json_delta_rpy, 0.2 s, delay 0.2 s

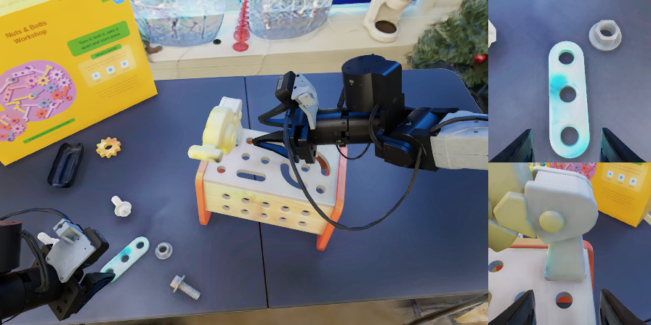R 371 -11 188, 33 87 -36, 94 -33 6, 46. L 215 296 41, 41 -49 -77, -77 -63 0, 46. Camera 15 71 631, 55 -8 -83, -12 -99 1

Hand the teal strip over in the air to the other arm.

{"right": {"grip": 0.46}, "left": {"position": {"x": 1.5, "y": -3.1, "z": -6.3}, "rotation": {"roll": 0.2, "pitch": 0.3, "yaw": 0.0}, "grip": 0.48}}
